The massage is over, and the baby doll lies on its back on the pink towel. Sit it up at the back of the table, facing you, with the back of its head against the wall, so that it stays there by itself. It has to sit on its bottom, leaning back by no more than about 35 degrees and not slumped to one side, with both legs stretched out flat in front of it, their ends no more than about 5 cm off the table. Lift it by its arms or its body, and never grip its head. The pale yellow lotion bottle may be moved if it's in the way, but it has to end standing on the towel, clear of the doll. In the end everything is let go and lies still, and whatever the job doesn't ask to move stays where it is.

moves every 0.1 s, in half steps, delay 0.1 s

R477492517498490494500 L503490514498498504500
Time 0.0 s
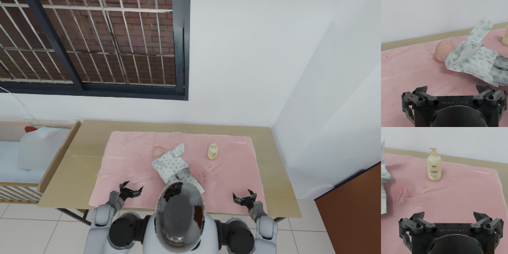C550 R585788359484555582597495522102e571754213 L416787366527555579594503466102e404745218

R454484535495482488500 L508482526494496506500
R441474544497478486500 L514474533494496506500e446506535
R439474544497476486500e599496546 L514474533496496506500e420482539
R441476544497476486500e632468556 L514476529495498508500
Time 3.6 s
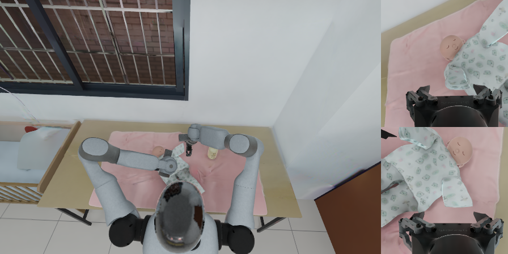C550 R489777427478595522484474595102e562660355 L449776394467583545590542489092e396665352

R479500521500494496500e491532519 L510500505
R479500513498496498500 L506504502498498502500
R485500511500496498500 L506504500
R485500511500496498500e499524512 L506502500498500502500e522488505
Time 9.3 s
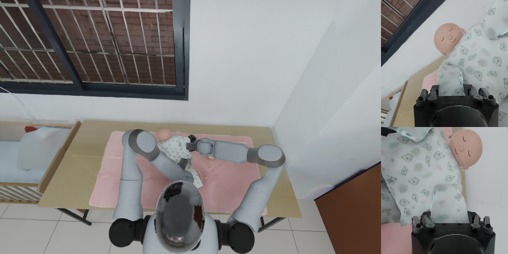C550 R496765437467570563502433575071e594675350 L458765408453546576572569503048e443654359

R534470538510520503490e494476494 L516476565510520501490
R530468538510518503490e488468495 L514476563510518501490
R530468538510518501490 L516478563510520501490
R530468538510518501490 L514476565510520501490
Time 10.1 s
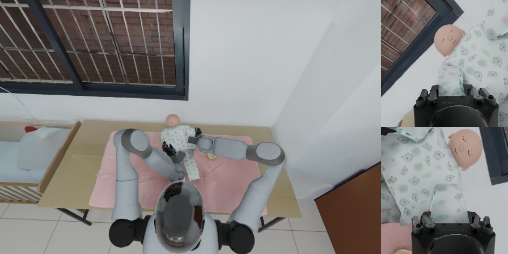C550 R507756449480562576520427565071e590668349 L462757429472535590570571494049e436653358

R515482519506510500490e476470497 L508490532504510500490
R509484517504508502490e468458496 L505490524504506500490e474510504
R509482517504506500490 L507490522504506498490e470512506
R509484513504506500490 L507494518
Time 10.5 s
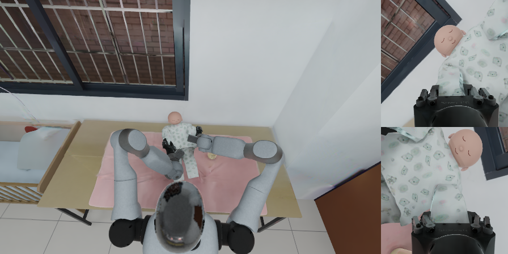C550 R508754451484561578523426563071e587664349 L463756433477532592569572492049e433653358

R509488511504504500490e476470495 L507496514502504498490
R509488511504504500490e468462494 L505494514
R509486511504504500490 L505494514502504498490e480510503
R507486512504504500490 L505494514502504500490e476512503
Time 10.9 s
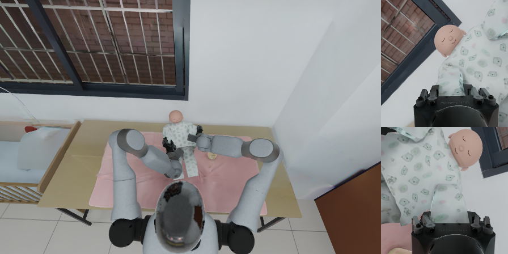C550 R510753453486559579525425561071e582659348 L463755436480531593569572491049e431654358

R507490510e474474496 L505496510
R504492508e474474496 L504498506
R504488508 L504498504
R504492506 L504500502
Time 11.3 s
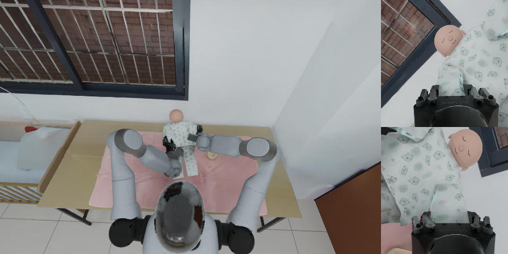C550 R510753453487559580526424560071e579656348 L464755437480530593569572491049e428655359

R504494504
R502492504
R502494504
R502494504
R502496502
R500496502
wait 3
R509492521506506502490 L506498530506508500490
R519488543512512503490 L510494560514516499490
R519486553514512503490 L508490572516516501490
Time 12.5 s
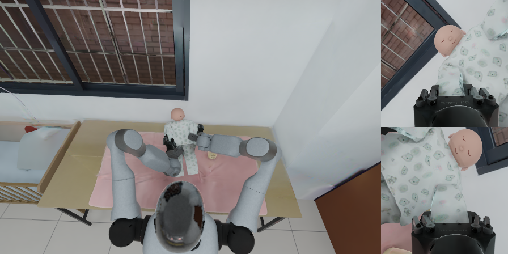C550 R513751457490555583529422555071e578656348 L465754444486526596569572491049e427657360

R510492535508508504490e481502509 L505494546510510501490e475528512
R512490535508508504490e477500509 L505494548510510501490e465534512
R515488543512510501490 L508494562512514499490
R517484553514512501490 L509490576516516499490
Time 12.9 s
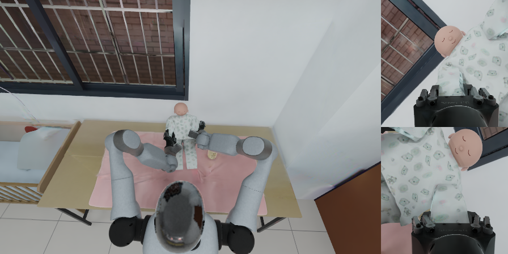C550 R516749465496549587534419548071e575659351 L467752455496517598568573490049e424663362

R508492536508508502490 L501494548510510499490
R506496536510508501490 L501498548512508499490e477538511
R511496543514510501490 L506500564514512499490e473552516
R513498551514512501490 L505500576516514497490
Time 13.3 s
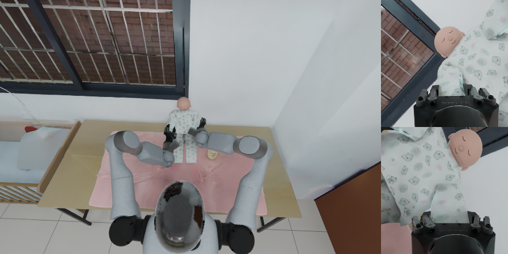C550 R519748472502542591537416539071e573663354 L469752466505509600567574491049e422669364

R506494536510508501490 L501496550512510499490
R502520530512504501490 L498520536512504499490
R502546530516502501490 L502546536516504499490
R504558528514502501490 L502558534516504499490e506598526
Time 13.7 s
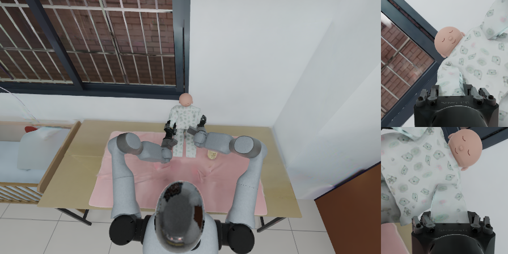C550 R520751479505534594539412529071e570671359 L469756475510498599567574494049e422681368

R501558524514502501490e500580526 L502558528514502499490e501600518
R498558526516500501490e502590526 L500558526514498499490
R501558518510500501490 L501554520512498499490
R501560518508500502490 L503556518510500499490
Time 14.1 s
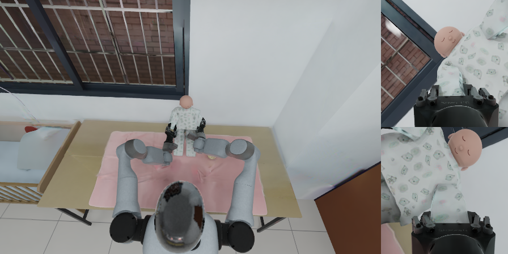C550 R521762483506525597539410521071e569686363 L470768480511489599568574501048e425699371

R499560518508500502490 L501558520508500500490
R499550512e502568508 L501546514e508564498
R499542510504500500490e508562504 L501538510504500500490e504556496
R499540510 L501534510
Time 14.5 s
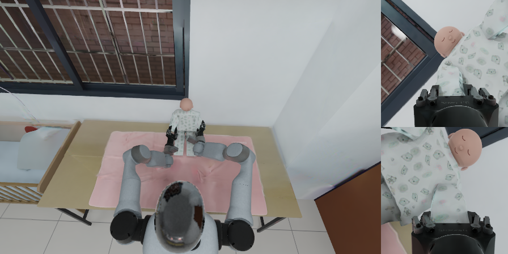C550 R521771486506520598538409517071e567697365 L470778483511485598568573504048e428712372

R500540508 L502534508504500500490
R500526506502500502490 L504520508
R498522504e500532500 L502516506
R498520504 L502516504
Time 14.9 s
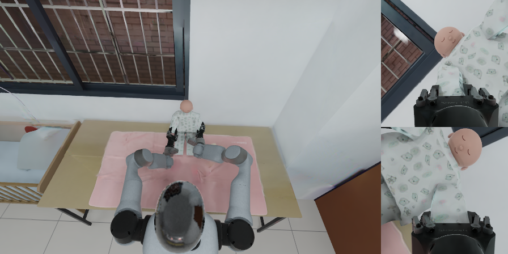C550 R521777487506519598539409515071e567703366 L470783484511483598568574505048e430719371

R498520502 L502516504502500500490
R498518502502500500490 L504514504
R496516502 L502512502
R496514502 L502510502
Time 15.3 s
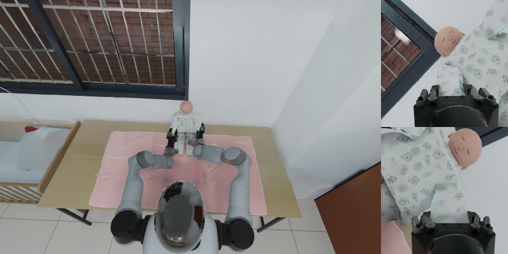C550 R521780487506518598539409515071e566707366 L470786485511482598568574506048e433722370

R498514502 L502510502
R498512502 L504508502
R498508500 L504504502e532500500
R498504500e506510498 L504502500e522500501
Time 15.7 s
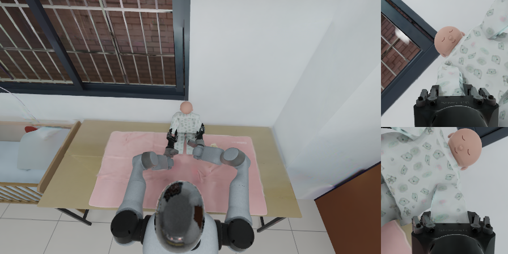C550 R521782488506518598539409514071e566709366 L470788485511482598568573506048e438722371

Re506510498 L504500500
R498504500
hold
hold
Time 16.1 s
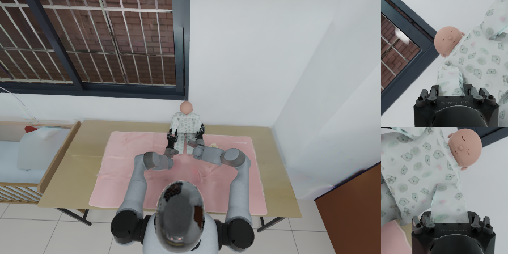C550 R521782488506518598539409514071e566710366 L469788485511482598567574506048e440722371

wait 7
R498502502496502500490 L502500504498502500490
R498502506494502500490 L501500510494502498490
R496498506 L498498508
R496496506496502500490 L496496508496502500490e468498500
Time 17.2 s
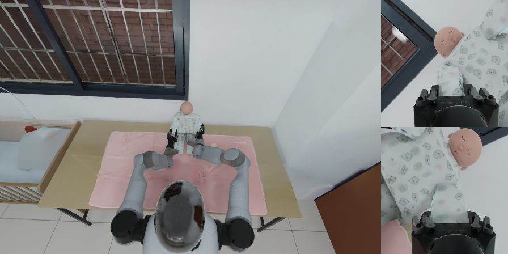C550 R521783488507520598539409516071e566709366 L470789486512485598568574503048e438721371

R496496506492502500490 L497496512494502500490e462496500
R494494506 L493496510
R494494504 L494496506
R492496500 L492496502
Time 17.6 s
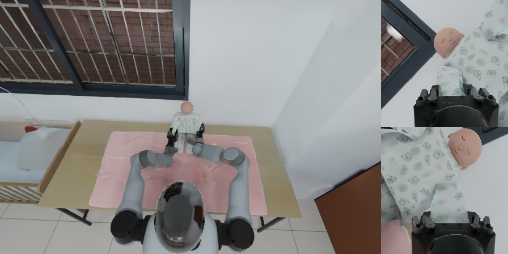C550 R522783489508524597539410519071e565708366 L471789487514488598567574500048e435720371

R494496500 L492496502
R494496500 L492496502
R494496500 L492496502
R494496500 L494496502
R496496500 L494498502
R496498500 L494498502
R496498500 L496500500
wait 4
R498500500500500500532 L498500500500500500540
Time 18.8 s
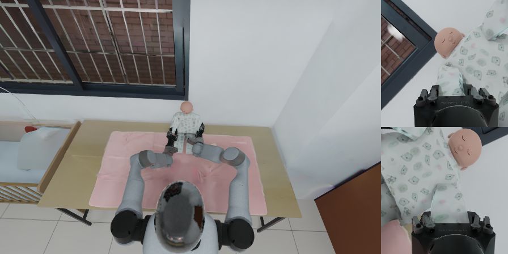C550 R521783489508524597539410519071e565708366 L470788488513488598568574500048e435720371

R500500500500500500532 L498500500500500500540
R500500500500500498528 L502502500500502500537
R506508498500500498511 L510506497498502500519
R506512496 L510508495498502500505
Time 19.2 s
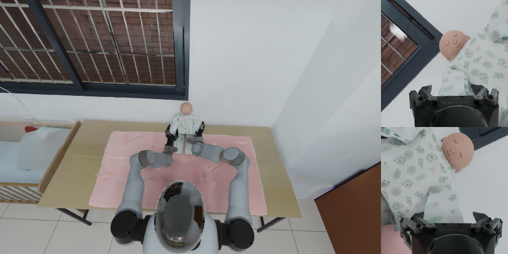C550 R520781490507523597540410518101e565708366 L469787488512487598568573501088e434720371

R506512496 L508508496
R504508498 L504504498
R502504498 L504504498
R498494470 L496506470
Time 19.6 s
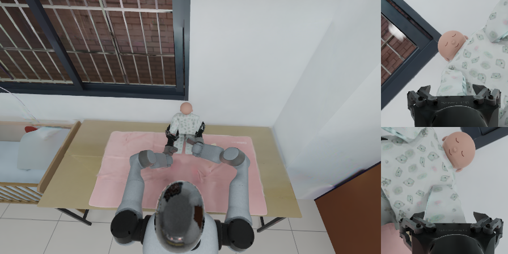C550 R521782490507523597539410518102e566707366 L469788488512487598568573501089e434719371

R495486444 L490510440
R486482429 L481518427
R485486449498500500500 L487514449e466494498
R487484449 L487506449e456492497
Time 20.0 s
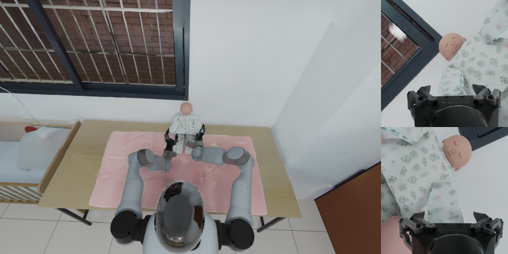C550 R520780479509523597538410518102e571704365 L468790476514488598568574500089e431717371

R490474440 L476498439
R490474434 L480504431
R489482453e510468495 L487504453
R492480462e502464498 L482494465e462490494
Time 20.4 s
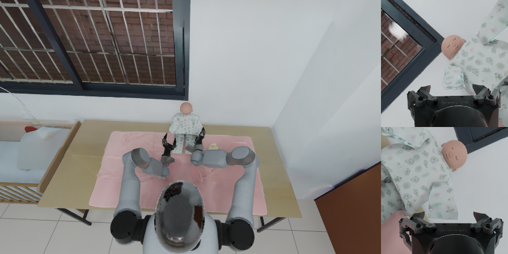C550 R520776469509523597539410518102e575700364 L465789466513487598568573501089e425715371

R494472468 L476482471e453486493
R496474470 L472484476
R499482476 L485488479
R497484482 L487490483
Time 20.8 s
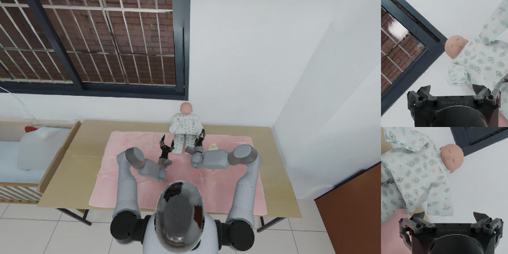C550 R519771462509523597538410518102e576694363 L461787460513488598568573500089e419712370

R495484484e498478498 L483492487
R497486488e496476498 L489492489e478494495
R495488490 L489492491e476496493
R497492488 L490494493
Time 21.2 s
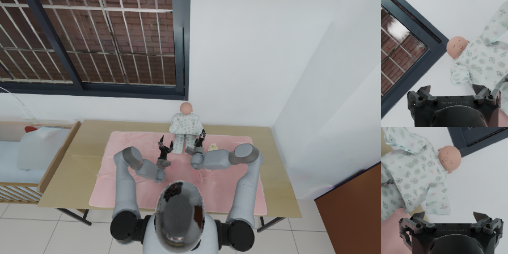C550 R519769460509523597539410518102e577692362 L459785458513488598568573500089e416711369

R497492488 L491494491
R499490490 L490492493
R500492494 L490496495
R498494498 L494498498
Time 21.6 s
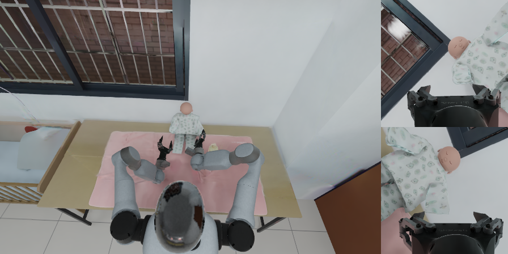C550 R519768458509523597539410518102e577690362 L458785456513488598568573500089e414710369

R498496498e494490500 L496496500e490502497
R498496500e494490500 L496496500e490502497
hold
hold
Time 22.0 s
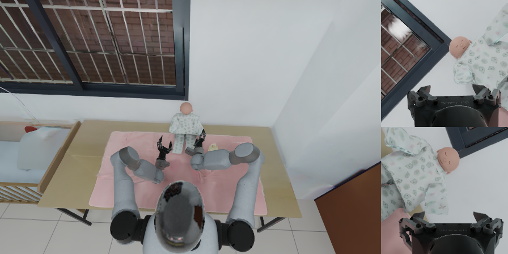C550 R519767458509523597539410518102e577689362 L457784456513487598568573500089e413710368

hold
hold
hold
hold
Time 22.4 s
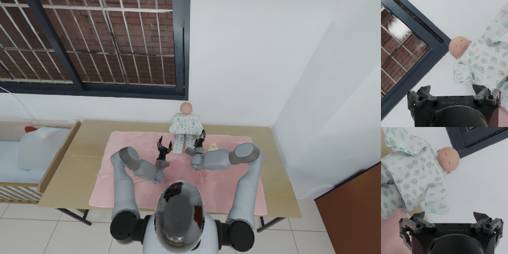C550 R519767458509523597539410518102e577689362 L457784456513488598568573500089e413710368

hold
hold
hold
hold
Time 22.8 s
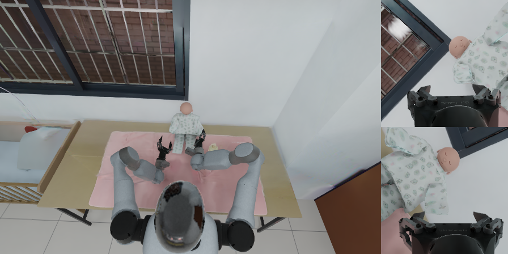C550 R519767458509523597539410518102e576689362 L457784456513488598568573500089e412710368

hold
hold
hold
hold
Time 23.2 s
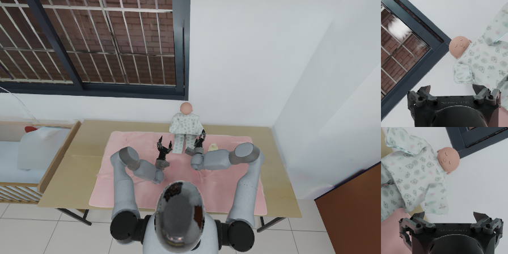C550 R519767458509523597539410518102e576689362 L457784456513488598568573500089e412710368

done
